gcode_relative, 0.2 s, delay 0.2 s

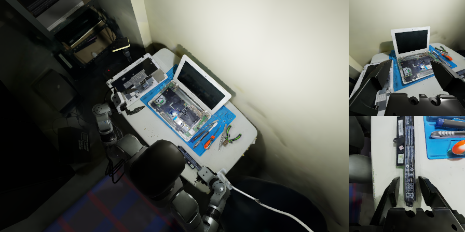R 132 -163 14, 1 59 -81, 100 -3 -1, 39. L 155 285 216, 91 -34 -24, -35 -94 1, 82. Camera 108 16 1004, 13 13 -98, 71 -71 0

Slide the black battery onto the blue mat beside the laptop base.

T1 G91 G1 X0.1 Y-0.2 Z-0.3 A-0.4 B0.1 C-0.1 S0.0
